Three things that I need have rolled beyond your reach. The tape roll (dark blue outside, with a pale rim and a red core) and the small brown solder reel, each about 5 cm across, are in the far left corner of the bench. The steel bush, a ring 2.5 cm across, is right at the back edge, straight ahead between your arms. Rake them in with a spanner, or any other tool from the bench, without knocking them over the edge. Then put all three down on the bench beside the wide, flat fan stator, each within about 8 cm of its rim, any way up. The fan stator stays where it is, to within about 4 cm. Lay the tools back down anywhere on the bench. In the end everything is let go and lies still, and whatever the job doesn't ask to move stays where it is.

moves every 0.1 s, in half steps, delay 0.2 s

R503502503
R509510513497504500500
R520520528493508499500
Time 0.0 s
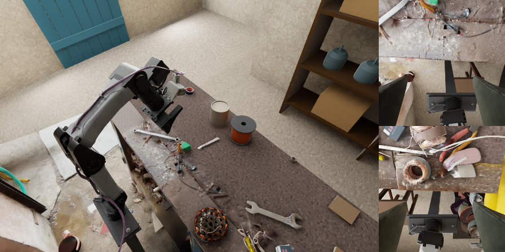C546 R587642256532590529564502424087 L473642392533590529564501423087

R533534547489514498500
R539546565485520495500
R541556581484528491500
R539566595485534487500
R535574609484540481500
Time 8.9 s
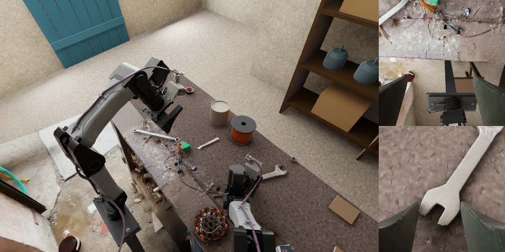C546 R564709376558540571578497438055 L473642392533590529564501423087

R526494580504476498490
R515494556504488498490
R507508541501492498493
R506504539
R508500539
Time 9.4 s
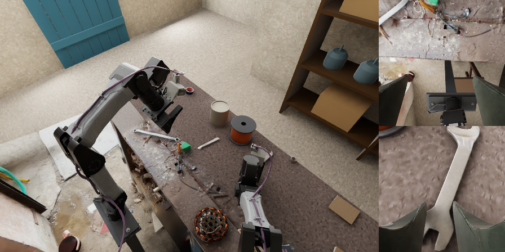C546 R570708389543541581589497454035 L473642392533590529564501423087

R514500536
R513500527504504498500
R514498523504506498500
R516498522504508498500
R517498523505508497500
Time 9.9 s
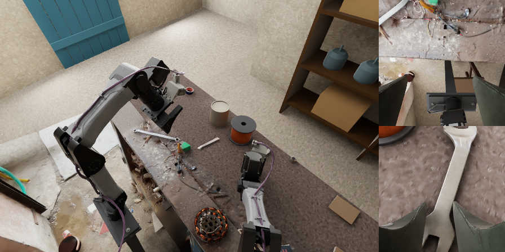C546 R572708394539542582591497458035 L473642392533590529564501423087

R519498521507508498500
R518498519505508497500
R517496514504510498500
R515496513504510498500
R512496510504510498500
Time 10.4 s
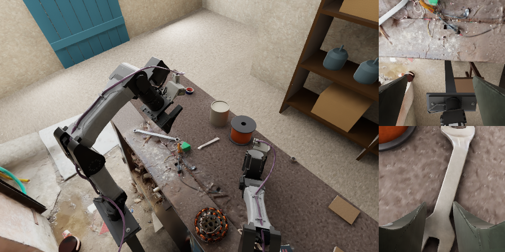C546 R574709396538541583591497459035 L473642392533590529564501423087

R512496508507510498500
R510496506507510498500
R510498506505510497500
R510498506505510497500
R508498507504510498500
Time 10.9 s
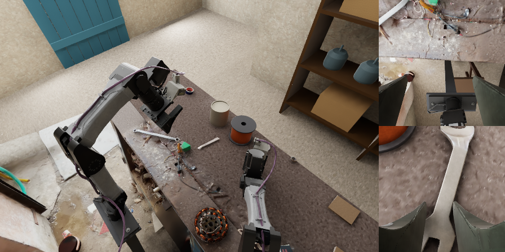C546 R574709397538542582591497459035 L473642392533590529564501423087

R507498504504508498500
R504498501503506500500
hold
hold
hold
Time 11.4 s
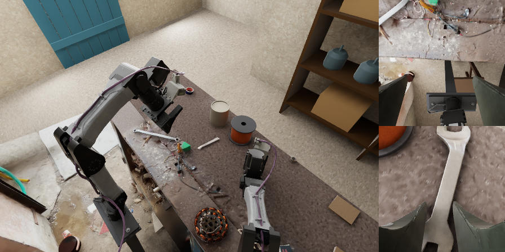C546 R575709398540540582590498457035 L473642392533590529564501423087

hold
hold
R496498502
R496498502
R499498502501502498507
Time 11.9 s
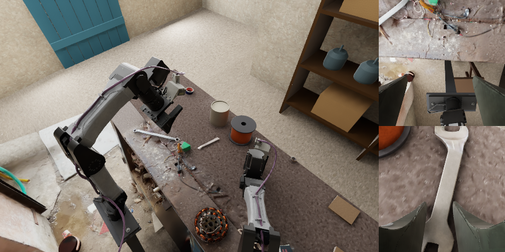C546 R576709398542540582590498456035 L473642392533590529564501423087

R502496504504504498507
R506496508507510498505
R509496511510512498500
R511496512513514498500
R511496512514514499500
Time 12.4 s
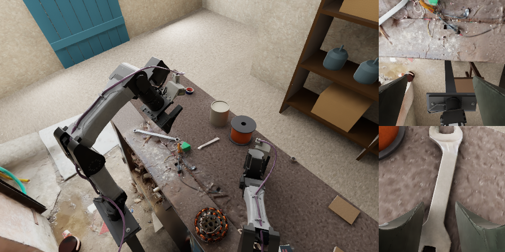C546 R578709398546537581588497452041 L473642392533590529564501423087

R505500510511512499500
R501502508510510501500
R496506507506506500500
R495510506
R490510505
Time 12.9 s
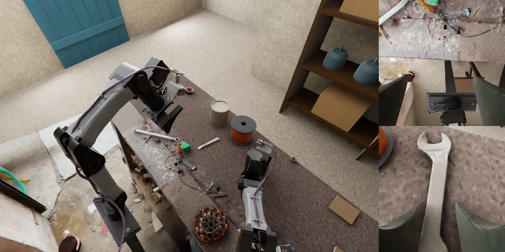C546 R581709399553531579583499444042 L473642392533590529564501423087

R489510504
R489510504
R489510504
R489510504
R489510504
R489510504
R489510504
R490508502499496502460
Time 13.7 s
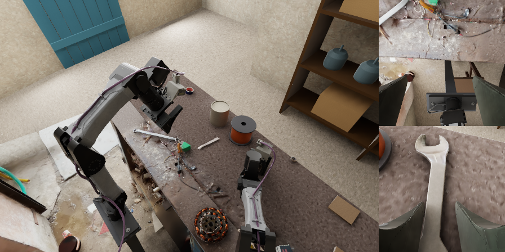C546 R581709400556529578581500442042 L473642392533590529564501423087

R490510502499496502460
R496508499499496502479
R500508497497498500479
R500510497497498500479
R500510497
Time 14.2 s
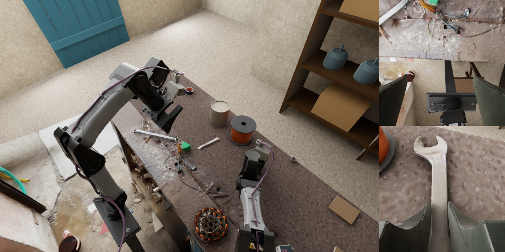C546 R580709400555528578582501442021 L473642392533590529564501423087

R500508497
R500508497
R500508497
R500508497
R500508497
R497508497
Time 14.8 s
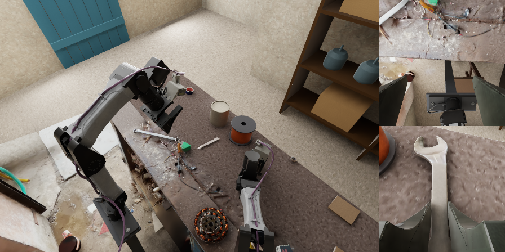C546 R580709400555528579582501442021 L473642392533590529564501423087

R497508497
R497508497
R497508497
R497508497
R497508497
R497508497
R497508497
R498506487
R497506479496500502490
R493502462492502503490
R494498449492504503490
R498494438493508505490
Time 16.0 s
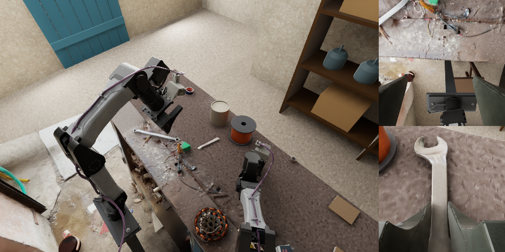C546 R580709400555527579582501443022 L473642392533590529564501423087

R505492430492510503490
R521492423495510503490
R537490418496512502490
R543488426497512500490
R563488425496514499490
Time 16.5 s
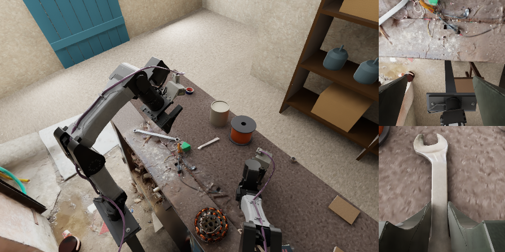C546 R577709387554531578582502443021 L473642392533590529564501423087

R577488421498516499490
R585488417497518497490
R598488418497520497490
R602488419497522497490
R601488423498520496490
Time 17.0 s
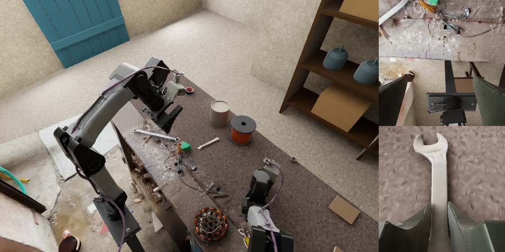C546 R581709376554532578581502442021 L473642392533590529564501423087

R608486424498520496490
R611486427498520496490
R608486430497520497490
R604486441497520497490
R599484453498518496490
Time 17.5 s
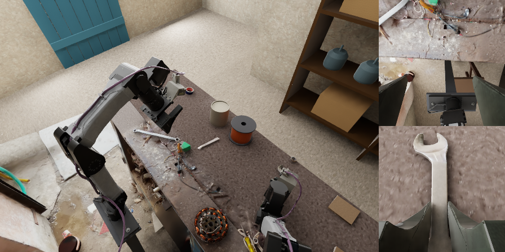C546 R596709364558533575578502438021 L473642392533590529564501423087

R593484475498516496490
R590484493500514494490
R588482518502514494490
R582482534502512494490
R574482543504510495490
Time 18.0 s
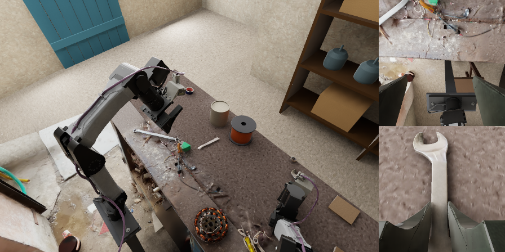C546 R608709360561534571576501435021 L473642392533590529564501423087

R569480546504508495490
R553482530504508495490
R549482526504508495490
R549482526504508495490
R549482526507506495490
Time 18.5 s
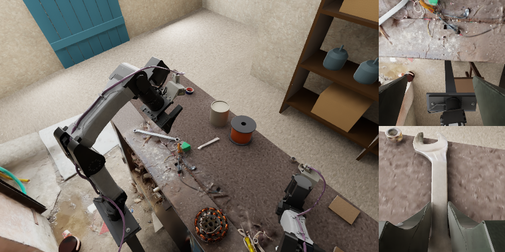C546 R617709368563534570574501433021 L473642392533590529564501423087

R544482517505506494490
R539482513504506495490
R539482513504506495490
R539482513504506495490
R538482511504506495490
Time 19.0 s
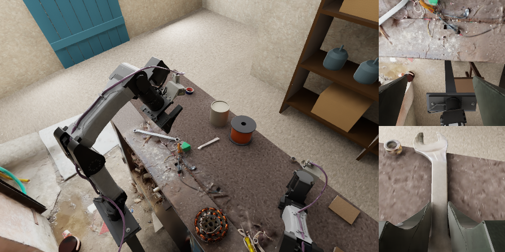C546 R621709373563533570574501433021 L473642392533590529564501423087

R536482507503506497490
R534482506504506495490
R534482506504506495490
R531482503504506495490
R530482499504506495490
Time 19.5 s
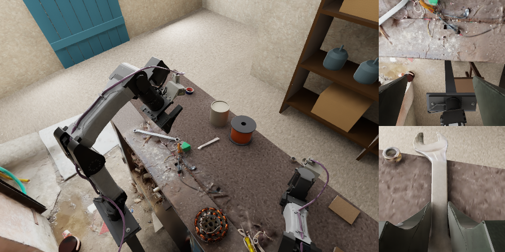C546 R623709376563533570574501433021 L473642392533590529564501423087

R527482497504506495490
R527484497503506497490
R527484497503506497490
R527482497504506495490
R524482494504506495490
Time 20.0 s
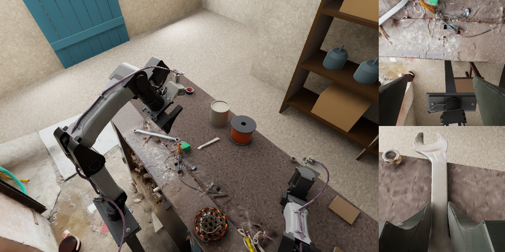C546 R624709376563533570574501433021 L473642392533590529564501423087

R520484496503506497490
R518484494503506497490
R515484495503506497490
R511484496
R507484498
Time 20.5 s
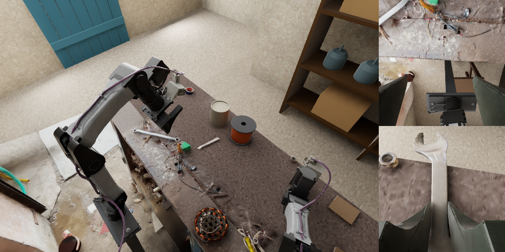C546 R625709377564533570574501433021 L473642392533590529564501423087

R504486501
R503486500
R500486503
R500486503
R499486504
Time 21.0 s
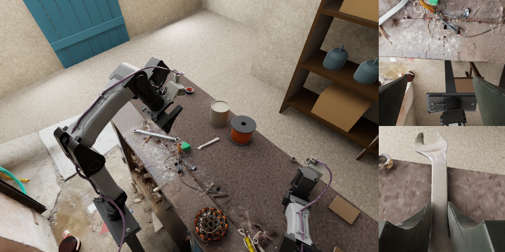C546 R627709376565533568572500431021 L473642392533590529564501423087

R499486504
R499486504
R499486504
R499488504
R499486504
R499488504
R493488508
R490490512
R477490520502498501490
R465492531500498503490
R455494540
R444494547502498501490
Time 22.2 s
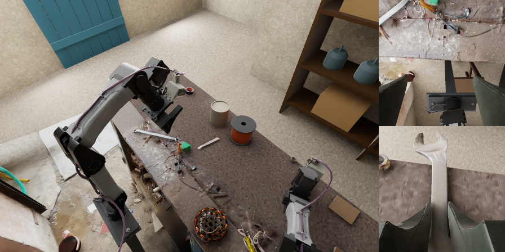C546 R627709375566534567571499430021 L473642392533590529564501423087

R433496550503494503490
R430496548503492503490
R436498540503492503490
R443498532503490503490
R448498524503486503490
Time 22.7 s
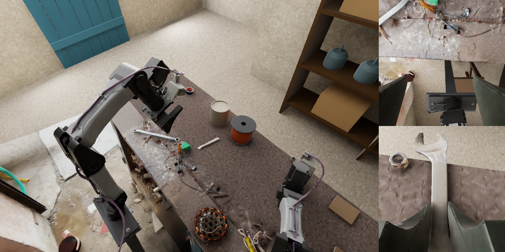C546 R622709380566535566571498430021 L473642392533590529564501423087

R445498518503480503490
R438500510500468503490
R429500502497458503490
R422500499495446503490
R420500494495440503490
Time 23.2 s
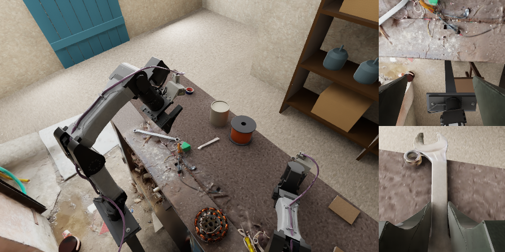C546 R617709382563533570575499434021 L473642392533590529564501423087

R417502489495436503490
R419500483496436505490
R419502477495436503490
R416502475495438503490
R411502471497442503490
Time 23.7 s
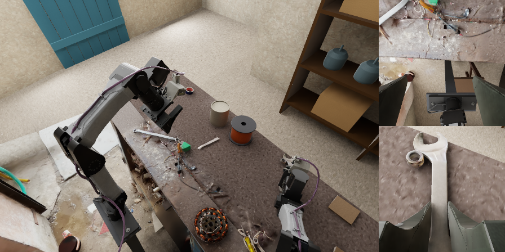C546 R609709379541533585590499457021 L473642392533590529564501423087

R410502467497446503490
R410502467497456503490
R414502468496464505490
R426502473496474505490
R436502479498478506490
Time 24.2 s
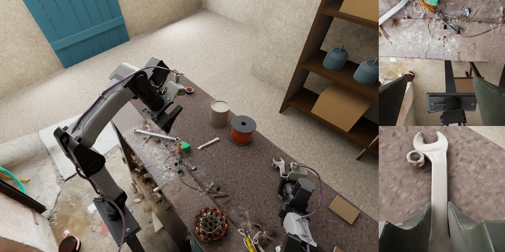C546 R601709373520534592598498479021 L473642392533590529564501423087

R444502486499482504490
R450502491499484504490
R465502491498488506490
R478502489496492505490
R485502490498496506490
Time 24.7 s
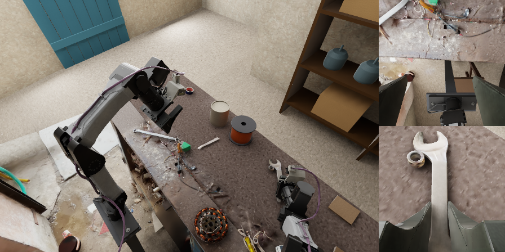C546 R598709371517534593598499483021 L473642392533590529564501423087

R492500491498498506490
R499502489498500506490
R506500490
R505502491497500503490
R509500489497502503490
R512500492499504502490
R515500492
R514500493499504502490
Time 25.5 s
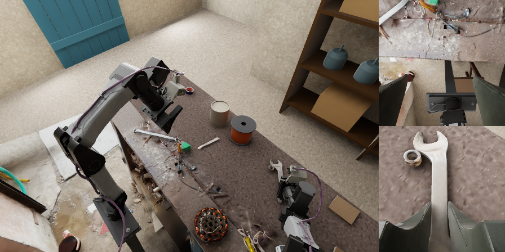C546 R599709370517534592598499482021 L473642392533590529564501423087

R510500495
hold
hold
R496500502
hold
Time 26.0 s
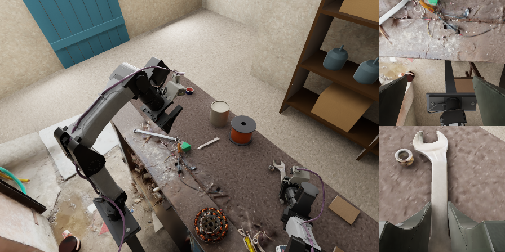C546 R601709369519535592598500479021 L473642392533590529564501423087

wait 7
R497500500500500500526
R497500500500500500526
R497500500500500500522
hold
hold
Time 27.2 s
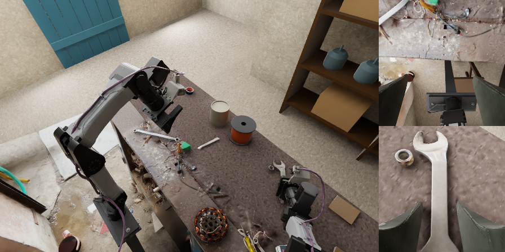C546 R601709369519535592598500479045 L473642392533590529564501423087

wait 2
R497486497
R497472492
R492436493499506502500
R485398495499510502500
R481388518501524498500
R476388546505532497500
R468412568505538497500
R469440566504540498500
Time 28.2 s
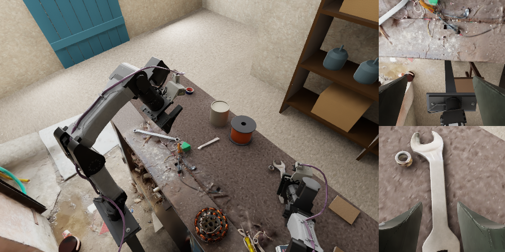C546 R601705367523541588596502473046 L473642392533590529564501423087

R488468550501538498500
R497512534496534502500
R500544521492528503500
R498548517492522503500
R491534519495516503500
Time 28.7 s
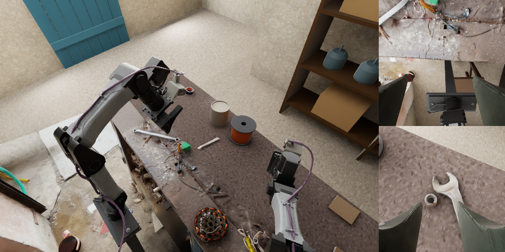C546 R594689382542538582589501454046 L473642392533590529564501423087

R491520519497512500500
R490516518499508502500
R490522515497506500500
R487528515496504502500
R484534515496504502500
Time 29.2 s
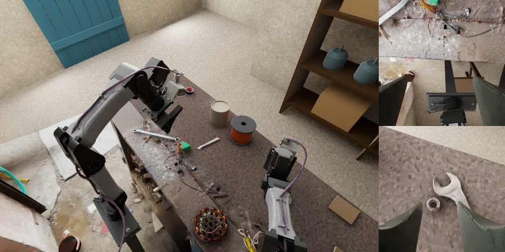C546 R594692385549539578585501447046 L473642392533590529564501423087

R485532511
R488528505
R492524503
R493522502
R493522502
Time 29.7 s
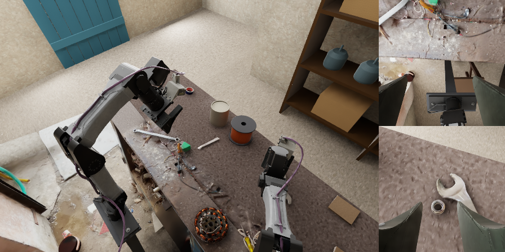C546 R593693387550539577584501445046 L473642392533590529564501423087

R493526502
R493522502
R494516500
R497504500
hold
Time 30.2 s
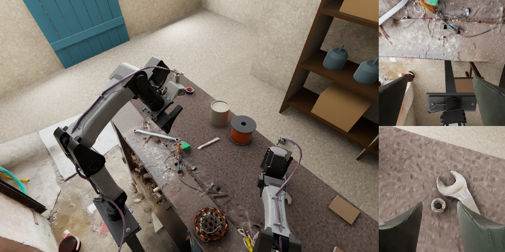C546 R592695387550541576583501445046 L473642392533590529564501423087

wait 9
R503508505
R505516510
R511532515
R513552516
R511558512
R510554506
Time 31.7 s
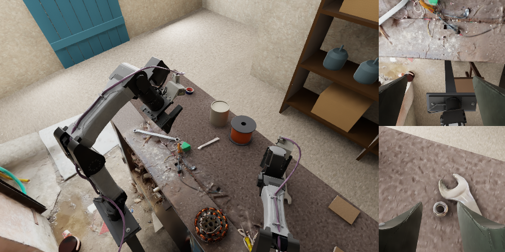C546 R592696389550539577583501445046 L473642392533590529564501423087

R510542504
R509530505
R509526505
R507524504
R507526504
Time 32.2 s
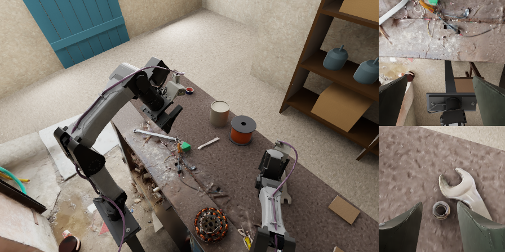C546 R593704391550541576583501445046 L473642392533590529564501423087

R506526502
R506526502
R504524501
R506524500
R506522500
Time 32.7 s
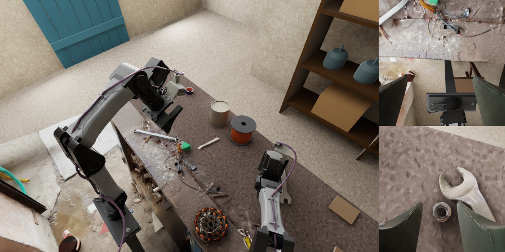C546 R593706391550540577583501445046 L473642392533590529564501423087

R506518500
R506516500
R506516500
R503514500
R500510500
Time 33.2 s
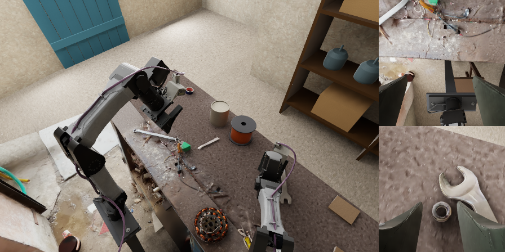C546 R593707392550541576583501445046 L473642392533590529564501423087

hold
hold
hold
R502498501500498500462
R503498500500500500462
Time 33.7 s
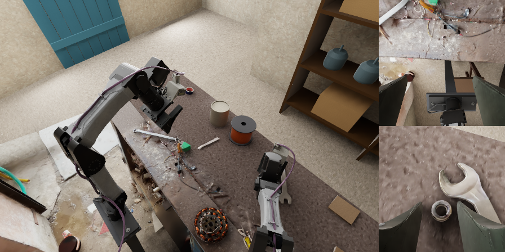C546 R593709391550541576583501445046 L473642392533590529564501423087

R501500498500500500479
R501502498498500499484
R501504498498500499484
R501504498498500499484
R498488496
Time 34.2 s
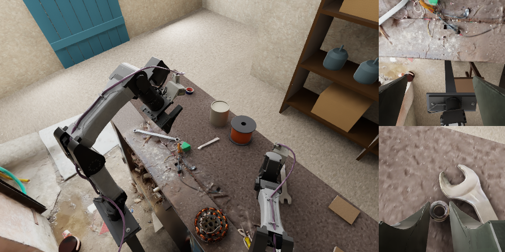C546 R593709392550541576584501445025 L473642392533590529564501423087

R495472493
R486444485500496500490
R477414478499492502490
R459388465500484500490
R449360458506478500490
R458366475511482496490
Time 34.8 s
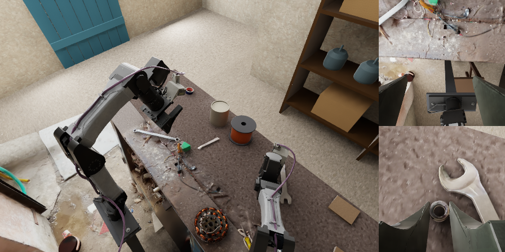C546 R592709389548545576585499447025 L473642392533590529564501423087

R453376472514478496490
R440404459508472497490
R443436456501474498490
R437442456504470498490
R430444450507464498490
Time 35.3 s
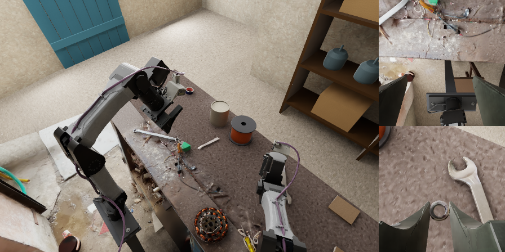C546 R584695381538544581590500457025 L473642392533590529564501423087

R420450439507460498490
R416450438507458498490
R416452438507458498490
R415456437507456498490
R415464437507458498490
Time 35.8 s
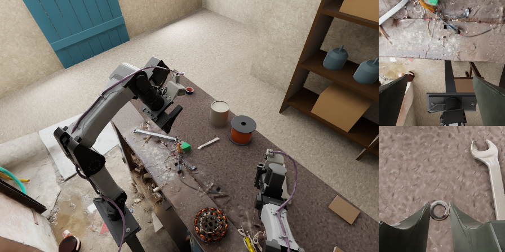C546 R573695371520544587597501477025 L473642392533590529564501423087

R414472434507458498490
R417476436507460498490
R420490439505464497490
R423498439507468498490
R428506440506470500490
